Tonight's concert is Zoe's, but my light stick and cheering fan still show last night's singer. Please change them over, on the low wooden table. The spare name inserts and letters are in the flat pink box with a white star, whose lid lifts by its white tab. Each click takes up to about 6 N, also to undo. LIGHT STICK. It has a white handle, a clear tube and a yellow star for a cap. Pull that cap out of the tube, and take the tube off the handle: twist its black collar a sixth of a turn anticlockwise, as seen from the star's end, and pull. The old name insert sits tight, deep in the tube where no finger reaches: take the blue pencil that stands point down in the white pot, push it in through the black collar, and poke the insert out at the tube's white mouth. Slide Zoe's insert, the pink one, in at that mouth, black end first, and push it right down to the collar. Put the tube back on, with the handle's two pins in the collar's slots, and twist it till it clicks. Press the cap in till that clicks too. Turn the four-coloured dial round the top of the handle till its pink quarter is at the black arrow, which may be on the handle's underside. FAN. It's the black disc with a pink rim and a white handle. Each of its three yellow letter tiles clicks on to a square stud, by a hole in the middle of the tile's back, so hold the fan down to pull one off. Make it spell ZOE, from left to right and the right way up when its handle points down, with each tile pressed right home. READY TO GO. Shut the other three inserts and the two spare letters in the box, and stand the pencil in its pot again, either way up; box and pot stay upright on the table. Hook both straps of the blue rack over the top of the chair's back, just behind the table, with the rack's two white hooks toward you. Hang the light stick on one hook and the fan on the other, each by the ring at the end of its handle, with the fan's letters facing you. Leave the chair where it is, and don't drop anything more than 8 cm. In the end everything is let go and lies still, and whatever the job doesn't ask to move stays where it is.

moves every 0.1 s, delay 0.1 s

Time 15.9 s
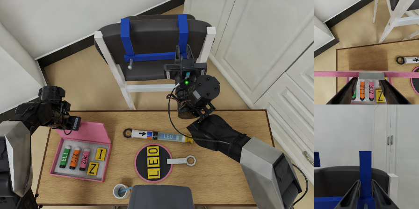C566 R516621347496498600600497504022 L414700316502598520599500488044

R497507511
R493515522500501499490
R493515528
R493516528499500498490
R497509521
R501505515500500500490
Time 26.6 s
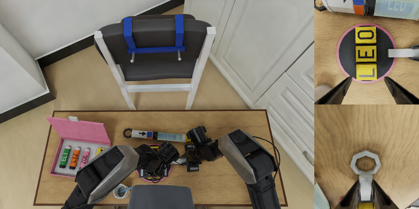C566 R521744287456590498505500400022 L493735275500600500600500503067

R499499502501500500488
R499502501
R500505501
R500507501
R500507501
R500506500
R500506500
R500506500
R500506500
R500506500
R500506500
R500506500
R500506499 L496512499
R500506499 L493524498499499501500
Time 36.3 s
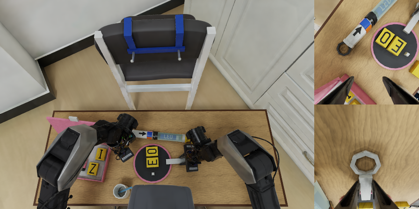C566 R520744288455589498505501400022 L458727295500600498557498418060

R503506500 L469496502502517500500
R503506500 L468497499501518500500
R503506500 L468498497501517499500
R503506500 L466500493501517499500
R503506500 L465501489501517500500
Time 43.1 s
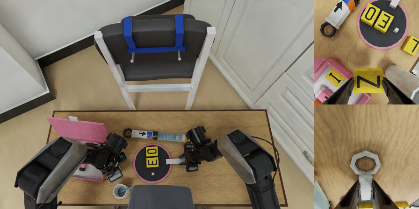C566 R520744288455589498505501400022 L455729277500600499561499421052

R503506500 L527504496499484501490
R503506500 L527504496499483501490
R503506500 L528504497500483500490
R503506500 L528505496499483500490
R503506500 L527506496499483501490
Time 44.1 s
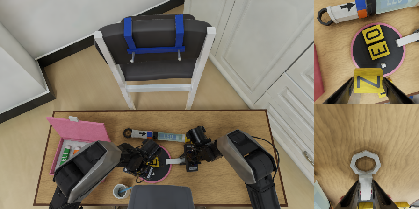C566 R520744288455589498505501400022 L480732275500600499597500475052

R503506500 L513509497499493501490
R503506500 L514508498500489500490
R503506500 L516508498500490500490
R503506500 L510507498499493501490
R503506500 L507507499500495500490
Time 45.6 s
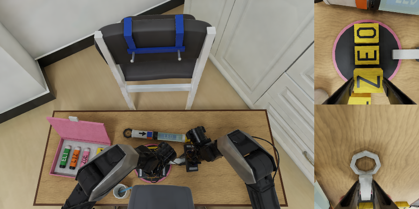C566 R520744288455589498505501400022 L491739275501600500600499505052

R503506500
R503506500
R503506500
R503506500
R503506500 L497503498
R503506500 L494506497500499500490
R503506500 L494508496
R503506500 L494508496
R503506500 L497507499
R503506500 L498507501
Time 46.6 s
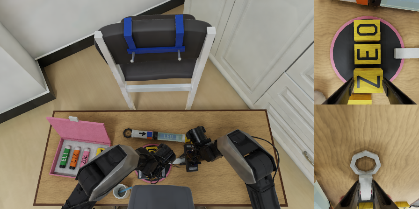C566 R520744288455589498505501400022 L491742274502600500600498506052

R503506500 L499507501
R503506500 L499507501
R503506500 L497508499499500501490
R503506500 L495509497
R503506500 L493510495497500502490
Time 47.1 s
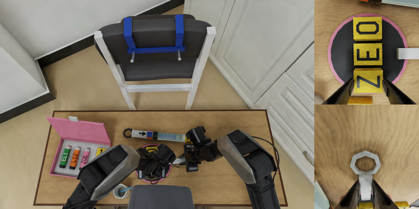C566 R520744288455589498505501400022 L491744274501600500600499506052

R503506500 L493509496497500502490
R503506500 L492510495497500502490
R503506500 L492510495497500502490
R503506500 L493510495498500502490
R503506500 L493510495498500502490
R503506500 L492510495497500502490
R503506500 L492510495497500502490
R503506500 L492509495497500502490
R503506500 L492509495497500502490
R503506500 L492510495497500502490
R503506500 L498502500499500500490
R503506500 L504494504501500498490
R503506500 L503496503501500499514
R503506500 L501498501500501499512
R503506500 L500492501500500499508
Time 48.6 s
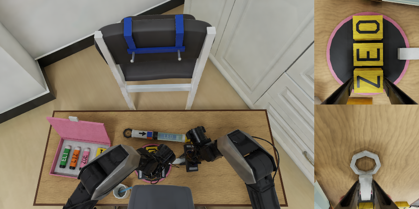C566 R520744288455589498505501400022 L491744274501600500600499505058

R503506500 L500484501
R503506500 L500487500500499501472
R503506500 L501494499499499502472
R503506500 L499502500499500501484
R503506500 L498506501
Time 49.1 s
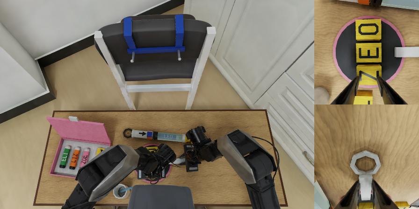C566 R520744288455589498505501400022 L490740274500600499600500506036

R503506500 L493511498499500502500
R503506500 L490515495498500504500
R503506500 L496499499499500501500
R503506500 L502483503501499499500
R503506500 L502484504
R503506500 L503489504
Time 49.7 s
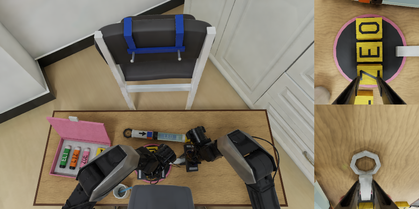C566 R520744288455589498505501400022 L490739274500600499600500506035

R503506500 L502495503
R503506500 L501497502
R503506500 L501498502
R503506500 L501498502
R503506500 L501498502
R503506500 L501498502
R503506500 L500498502
R503506500
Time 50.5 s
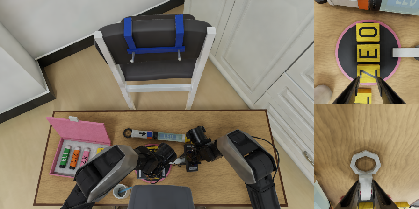C566 R520744288455589498505501400022 L491738274500600500600500506035

R503506500
R503506500
R503506500
R503506500 L498490509500500500532
R503506500 L497479517500500500533
R503506500 L497483524501499499520
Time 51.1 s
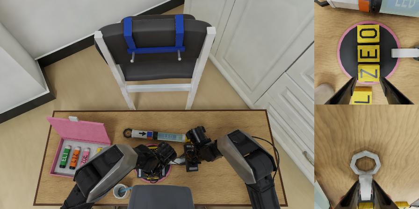C566 R520744288455589498505501400022 L490735275500600499600500506056

R503506500 L497493522500499500500
R503506500 L495501517
R503506500 L496505509
R503506500 L497509504
R503506500 L499510503
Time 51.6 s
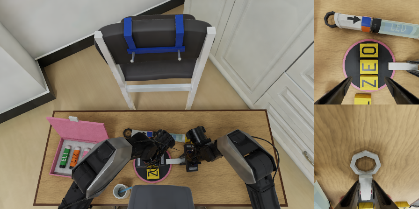C566 R520744288455589498505501400022 L489731284500600500600500507067

R503506500 L500511503499501500500
R503506500 L500511502
R503506500 L500511502500501500500
R503506500 L500510503
R503506500 L499508502
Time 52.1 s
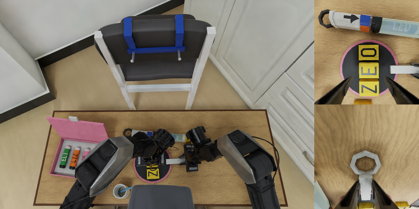C566 R520744288455589498505501400022 L490734286500600500600500506067

R503506500 L499505501
R503506500 L500503500
R503506500 L500503500
R503506500 L500503500
R503506500 L500503500
R503506500 L500502500
R503506500
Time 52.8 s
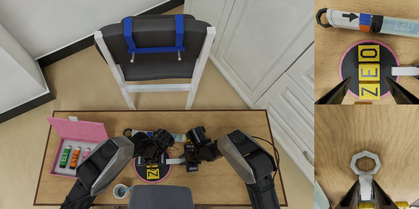C566 R520744288455589498505501400022 L489736286499600500600501505067

R503506500
R503506500
R503506500 L501510500
R503506500 L501519499
R503506500 L499518497
R503506500 L497512495498500501500
R503506500 L498509496
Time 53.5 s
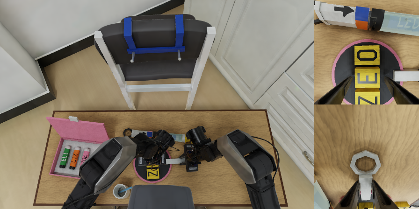C566 R520744288455589498505501400022 L490741287501600501600499506067

R503506500 L498511498
R503506500 L498508497
R503506500 L498504497
R503506500 L499500498499500500469
R503506500 L499500498499500500469
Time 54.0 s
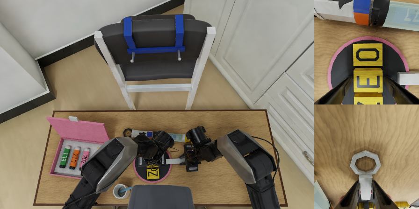C566 R520744288455589498505501400022 L490743286501600500600499506055

R503506500 L499500499500500501482
R503506500 L499500498500500501485
R503506500 L499500498500500500485
R503506500 L499500499500500500485
R503506500 L501483500
R503506500 L502466501
R503506500 L502469501
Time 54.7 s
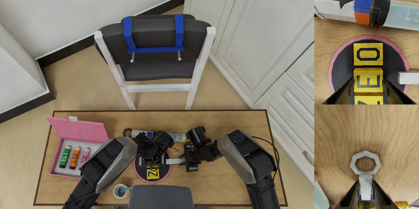C566 R520744288455589498506501400022 L490742286500600499600501506052

R504506500 L504482504
R503506500 L502495502
R503506500
R503506500
R503506500
R503506500
R503506500
R503506500
R503506500
R503506500 L487496506501499500490
R503506500 L474492512
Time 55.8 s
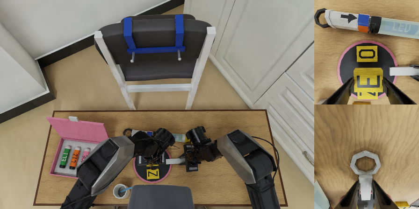C566 R520744288455589498506501400022 L490735287501600500600499506052

R503506500 L476492512
R503506500 L473497512
R503506500 L468504510499499500490
R503506500 L460506511
R503506500 L460505514
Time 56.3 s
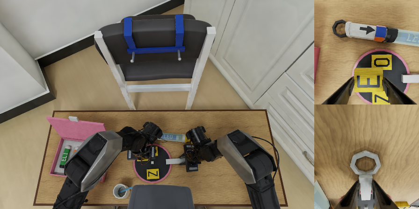C566 R520744288455589498506501400022 L479734293500600501600500506052

R503506500 L462504512
R504506500 L465504511499499499490
R504506500 L475503506
R503506500 L481507504499500500490
R503506500 L485511502
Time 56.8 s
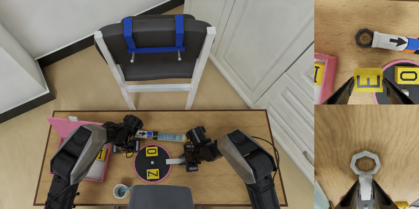C566 R520744288455589498506501400022 L464736299501600501600499507052

R503506500 L485513501
R503506500 L486513498497500501490
R503506500 L491512497
R503506500 L495512498
R503506500 L497511499
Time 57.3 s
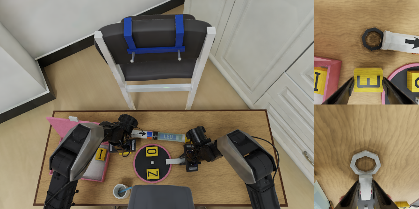C566 R520744288455589498506501400022 L460740300500600499600500506052

R503506500 L498510499
R503506500 L498510500
R503506500 L498509500500500499490
R503506500 L498507500
R503506500 L498504500
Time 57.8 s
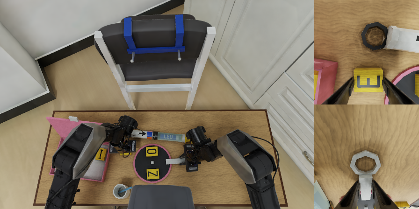C566 R520744288455589498506501400022 L460744300500600500600500506052

R504506500 L498503498
R503506500 L498502498
R503506500 L498502498
R503506500 L498502498
R504506500 L499501498
R503506500
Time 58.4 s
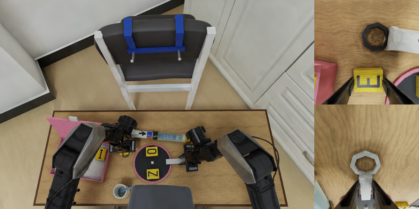C566 R520744288455589498506501400022 L459745300501600500600499506052

R503506500
R503506500
R503506500
R503506500 L500500500500500500514
R503506500 L500500500500500500508
R504506500 L500500500500500500505
R503506500
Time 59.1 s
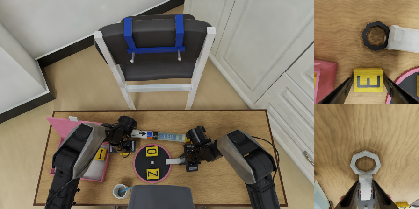C566 R520744288455589498506501400022 L459745300501600499600499506060

R503506500
R503506500
R503506500 L505479502501501499500
R504506500 L510459504502501499500
R503506500 L523463504503501499507
R503506500 L534477504503501499508
R503506500 L539490501501502500505
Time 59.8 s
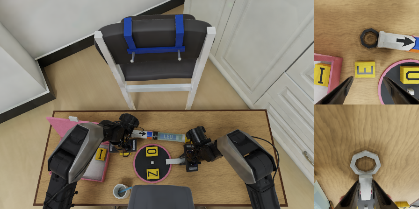C566 R520744288455589498506501400022 L465735298501600499600499505066

R503506500 L539496499
R503506500 L539497500
R503506500 L537497500
R503506500 L526498501
R503506500 L521498502
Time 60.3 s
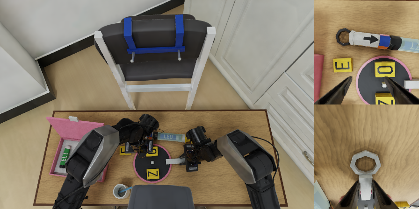C566 R520744288455589498506501400022 L479733297500600498600500504067

R503506500 L519496502501499501500
R503506500 L521495504
R503506500 L519496502
R503506500 L512498502
R503506500 L508502503
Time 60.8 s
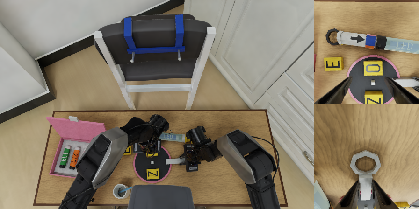C566 R520744288455589498506501400022 L486732297499600498600501505067

R503506500 L507504504
R503506500 L508505504502499499500
R503506500 L508504504
R503506500 L508504505
R503506500 L508503505503499499500
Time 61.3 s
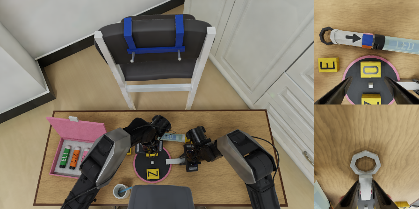C566 R520744288455589498506501400022 L488735297500600498600500505067

R503506500 L506501503
R503506500 L505499502
R504506500 L503498502
R504506500 L503498501
R503506500 L503498501
R503506500 L502498501
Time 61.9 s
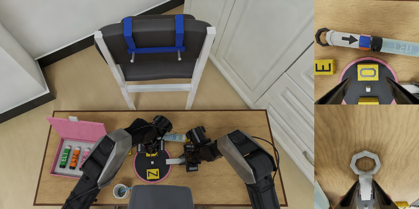C566 R520744288455589498506501400022 L489735298501600500600499506067

R503506500 L502498501
R503506500
R503506500
R503506500
R503506500
R503506500 L497511499499500501500
R503506500 L494522498
R503506500 L494520497
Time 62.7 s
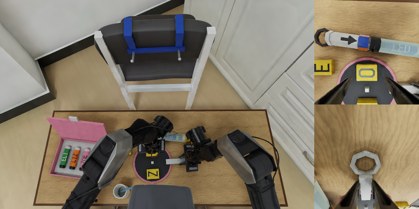C566 R520744288455589498506501400022 L490737299501600502600498506067

R503506500 L494514496
R503506500 L497508499
R504506500 L499509501
R503506500 L498512501
R503506500 L498510501
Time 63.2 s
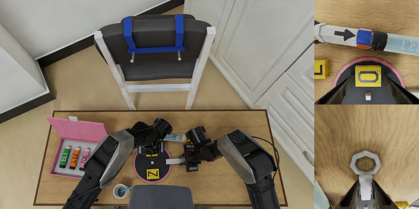C566 R520744288455589498506501400022 L489742298500600500600500506067

R503506500 L498505501
R503506500 L499502501500500500469
R503506500 L499500502500500499469
R503506500 L499501501500500499482
R504506500 L498500502500501500485
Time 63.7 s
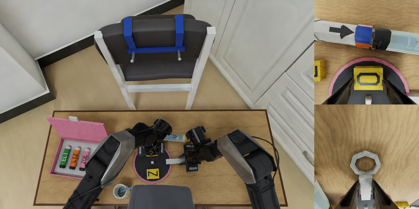C566 R520744288455589498505501400022 L489743298500600500600500506052

R504506500 L498501502500500500485
R504506500 L498501501500500500486
R503506500 L499483501
R503506500 L501466503
R504506499 L501470502
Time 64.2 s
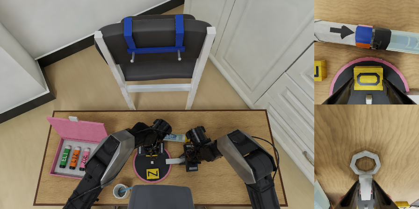C566 R520744288455589499506501400022 L489742297499600499600501505052

R505506498 L504480504
R505506499 L505493501
R505506500 L504498498
R505506499 L504498498
R505506499 L504499498
R505506499 L503499499
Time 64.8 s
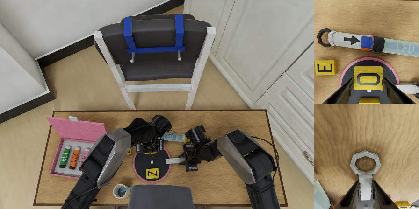C566 R520744288455589499506501400022 L489735298500600499600500505052

R505506500 L502499500
R505506499
R505506499
R505506499 L501495491501500499490
R505506500 L502490482
R504506500 L501493474
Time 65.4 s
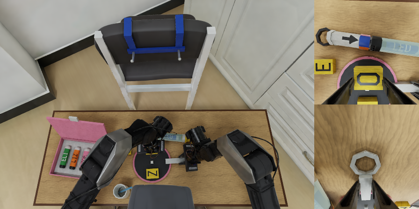C566 R520744288455589499506501400022 L489735297500600500600499506052

R505506500 L501498477500500500490
R505506499 L499504479
R505506499 L499504485498501501490
R505506499 L499505489
R505506499 L498507492
